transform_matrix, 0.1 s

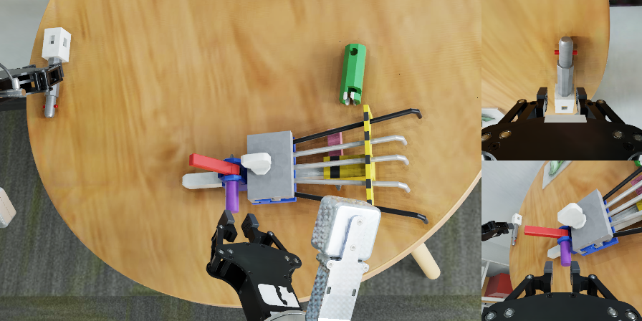R 437 6 64, 74 49 -45, 4 -71 -70, 18. L 622 286 42, 57 1 -82, -3 100 -1, 29. Camera 309 -208 715, 28 31 -91, 10 -95 -29
right matrix: 0.668 0.042 0.743 0.437 -0.503 -0.710 0.493 0.006 0.548 -0.703 -0.453 0.064; gripper: 0.018
left matrix: -0.820 -0.028 0.572 0.622 -0.031 1.000 0.006 0.286 -0.571 -0.013 -0.821 0.042; gripper: 0.029

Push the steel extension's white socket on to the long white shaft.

right gripper: 0.017
left matrix: -0.821 -0.035 0.570 0.622 -0.032 0.999 0.015 0.290 -0.570 -0.006 -0.821 0.042; gripper: 0.030
